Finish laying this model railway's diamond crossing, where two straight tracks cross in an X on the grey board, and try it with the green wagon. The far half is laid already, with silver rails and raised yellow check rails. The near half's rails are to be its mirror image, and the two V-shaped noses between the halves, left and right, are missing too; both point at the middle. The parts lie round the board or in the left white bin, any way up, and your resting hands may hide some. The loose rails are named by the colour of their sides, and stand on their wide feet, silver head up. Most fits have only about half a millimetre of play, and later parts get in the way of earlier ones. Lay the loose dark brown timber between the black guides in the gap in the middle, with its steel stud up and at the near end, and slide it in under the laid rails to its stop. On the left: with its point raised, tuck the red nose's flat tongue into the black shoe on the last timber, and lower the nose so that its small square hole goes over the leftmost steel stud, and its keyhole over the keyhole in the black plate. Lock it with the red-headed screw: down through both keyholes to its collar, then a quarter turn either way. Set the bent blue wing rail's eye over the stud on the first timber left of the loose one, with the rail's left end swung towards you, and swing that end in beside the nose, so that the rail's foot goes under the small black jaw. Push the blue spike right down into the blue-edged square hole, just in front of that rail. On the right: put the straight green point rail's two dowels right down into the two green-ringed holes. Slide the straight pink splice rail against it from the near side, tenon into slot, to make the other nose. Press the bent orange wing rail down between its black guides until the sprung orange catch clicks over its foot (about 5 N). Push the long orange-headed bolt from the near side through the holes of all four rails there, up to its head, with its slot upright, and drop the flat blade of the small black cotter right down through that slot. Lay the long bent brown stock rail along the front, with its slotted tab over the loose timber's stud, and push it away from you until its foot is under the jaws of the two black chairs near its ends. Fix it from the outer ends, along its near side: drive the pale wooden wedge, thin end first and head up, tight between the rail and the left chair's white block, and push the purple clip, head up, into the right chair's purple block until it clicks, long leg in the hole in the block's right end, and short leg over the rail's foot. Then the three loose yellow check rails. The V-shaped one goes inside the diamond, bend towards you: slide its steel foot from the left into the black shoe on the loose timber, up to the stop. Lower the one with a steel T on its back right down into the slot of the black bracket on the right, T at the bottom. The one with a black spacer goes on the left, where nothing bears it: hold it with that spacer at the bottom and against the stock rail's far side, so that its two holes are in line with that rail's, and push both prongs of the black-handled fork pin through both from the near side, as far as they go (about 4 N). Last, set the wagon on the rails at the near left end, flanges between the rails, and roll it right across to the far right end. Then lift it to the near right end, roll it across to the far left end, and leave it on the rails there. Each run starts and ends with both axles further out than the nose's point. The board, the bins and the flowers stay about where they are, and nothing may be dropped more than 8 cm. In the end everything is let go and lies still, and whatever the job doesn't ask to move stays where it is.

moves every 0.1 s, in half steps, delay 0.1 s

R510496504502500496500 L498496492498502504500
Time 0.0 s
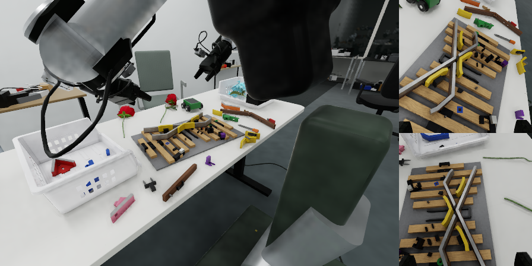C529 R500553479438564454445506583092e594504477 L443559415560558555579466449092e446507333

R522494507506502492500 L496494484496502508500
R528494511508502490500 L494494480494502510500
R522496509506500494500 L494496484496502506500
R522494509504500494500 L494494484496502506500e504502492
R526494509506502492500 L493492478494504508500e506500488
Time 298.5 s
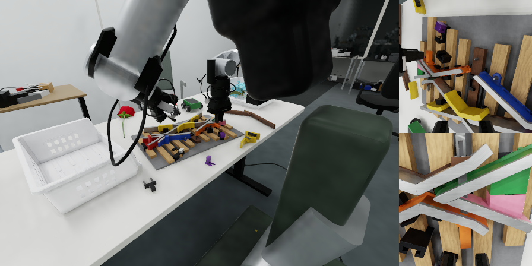C529 R522598450500600499582500557020e572505480 L473580425559574532444566451028e457519345

L480504486508516514500
L476506483510520516500
L478506485508518514500
L478506485508518514500
L476506483510520516500
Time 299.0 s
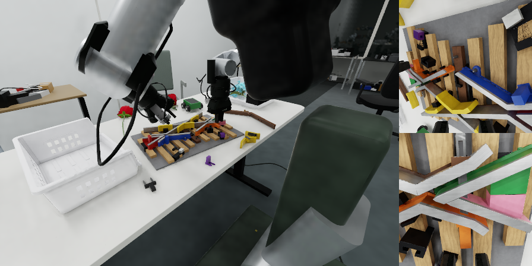C529 R522598450500600499582500557020e572505480 L468581421554579530429562467028e455517343

L476504485508518514500
L478506483506518514500
L476508483508522516500
L478506485508520514500
L478506485506518514500
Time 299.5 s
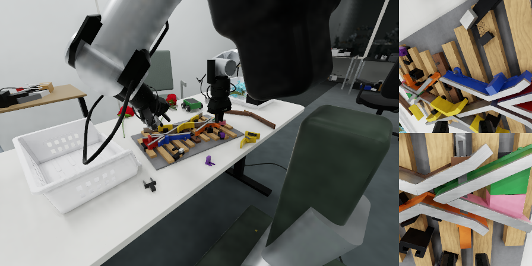C529 R522598450500600499582500557020e572505480 L462582417549583527417554487028e453515341

L476506483506520516500
L476506485506520514500
L476506485506520512500
L474506485506522514500
L476506485506520514500
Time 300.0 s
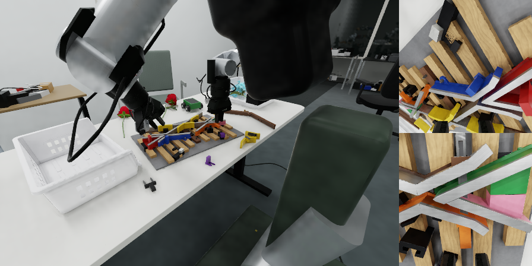C529 R522598450500600499582500557020e572505480 L456584414544587524410544506028e451513339

L476506485506520514500
L476508483506522514500
L478508483504520512500
L476508483504520512500
L474508483504522514500
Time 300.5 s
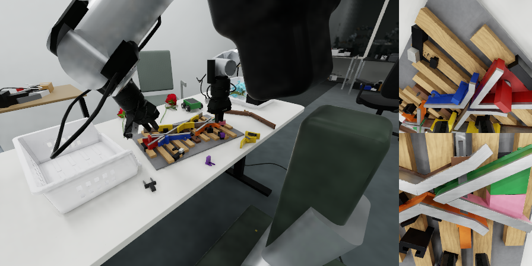C529 R522598450500600499582500557020e572505480 L451586410538590521409532526028e449511337

L476506483504522512500
L476506485504522512500
L474506485504522512500
L476506485504522512500
L476508483502522512500
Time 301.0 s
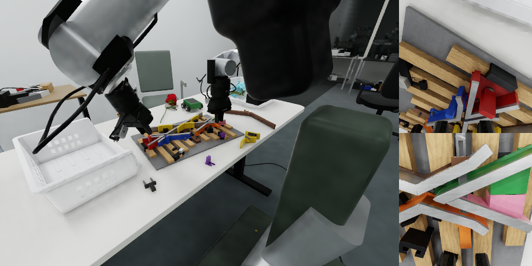C529 R522598450500600499582500557020e572505480 L445588406533593518414521546028e447509336

L474508483502524512500
L476506485504522512500
L476506485502520512500
L476508483502524512500
L476508485502522512500
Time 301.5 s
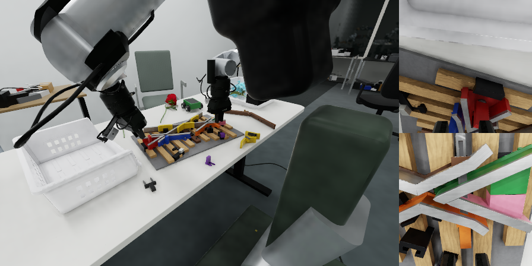C529 R522598450500600499582500557020e572505480 L440590402527595515424511564028e446507335

L476508485502522512500
L476508485500526512500
L478506485500522510500
L478506487502522510500
L474508483500526512500
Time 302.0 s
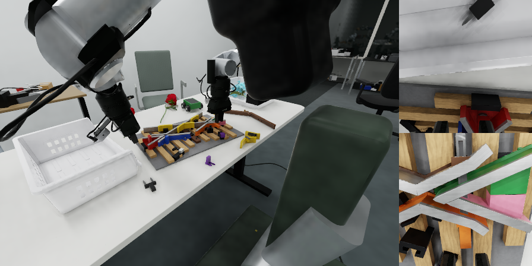C529 R522598450500600499582500557020e572505480 L435592399520597512439503579028e444506335

L478508485498522510500
L478506487500522510500e500502500
L476508485500526510500
L482508486500520508500
L484508488498520508500
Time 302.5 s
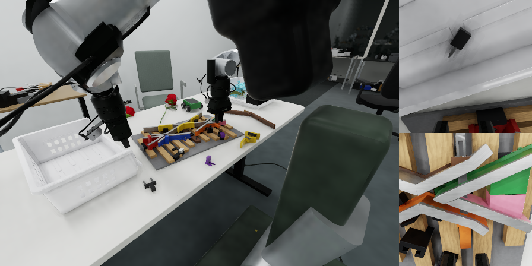C529 R522598450500600499582500557020e572505480 L429594395514599509459498591028e444505334

L480508486498524510500
L480506488498522508500
L480506488498520508500
L482506490498520508500
L484506488498518506500
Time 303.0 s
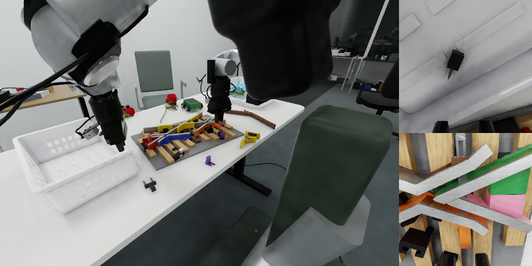C529 R522598450500600499582500557020e572505480 L425596392508600505478497597028e443504335

L486504490498516506500
L490502494500510504500
L490502496500510504500
L488502494498512506500
L488504492498512506500
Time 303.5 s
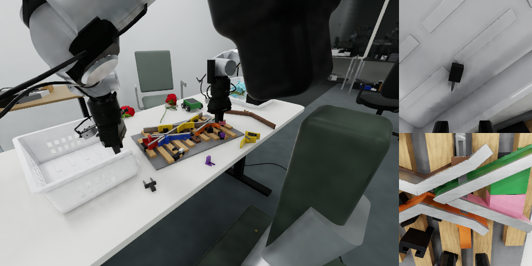C529 R522598450500600499582500557020e572505480 L423597390505600504490497599028e443504335

L490502494498512504500
L490502494498510504500
L490502496498510504500
L492502496498508502500
L492502496498508502500
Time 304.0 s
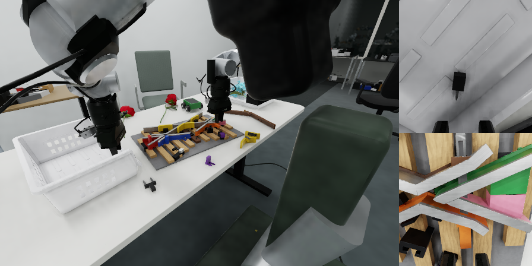C529 R522598450500600499582500557020e572505480 L421598389502600502500498600028e443504335

L492502496500508504500
L492502498500510504500
L494504494498510504500
L492504494498508504500
L492502496498510502500
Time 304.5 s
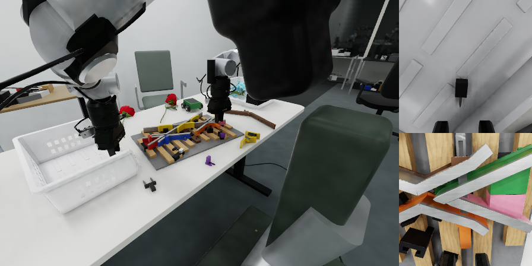C529 R522598450500600499582500557020e572505480 L420599388500600501507499600028e442504335

L492502496498510502500
L492502498498508504500
L494502498500506502500
hold
hold
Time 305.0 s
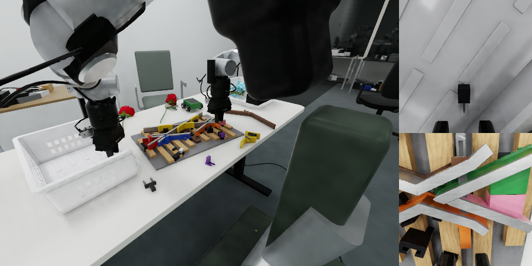C529 R522598450500600499582500557020e572505480 L419600387498600500514500599028e442504336

hold
hold
L498510500500500502500
L498520500
L502526502
L502526502500500502500
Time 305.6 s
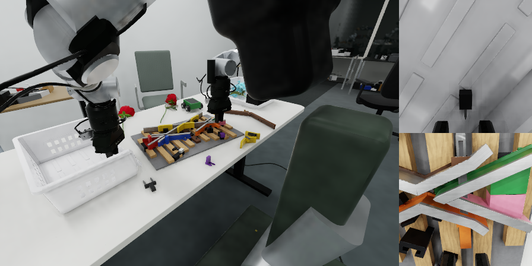C529 R522598450500600499582500557020e572505480 L418603387497600500514500599028e443505337

L502526502
L504526502
L502516502
L502512504
L500514504
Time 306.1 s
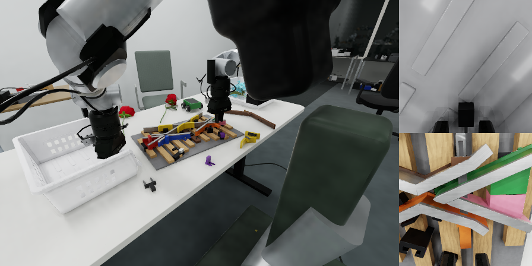C529 R522598450500600499582500557020e572505480 L418608387496600500514500599028e445507339

L502512502
L502508502
L502504502
L502502502
L502502502500500500477
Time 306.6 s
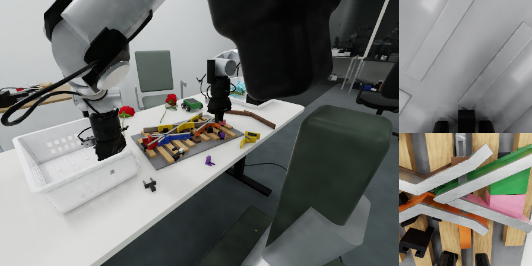C529 R522598450500600499582500557020e572505480 L418610387496600500514500599028e445508341

L502502502500500500477
L502500504500500500489
L500500502500500500493
L500500500500500500493
L500500500500500500493
L500492500
L500482500
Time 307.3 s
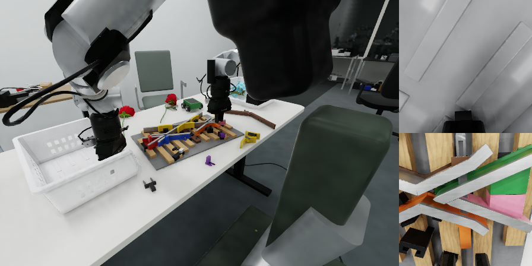C529 R522598450500600499582500557020e572505480 L418610387496600501514500599013e445508341

L498466496
L498454496
L496470496
L496490496
L500498496
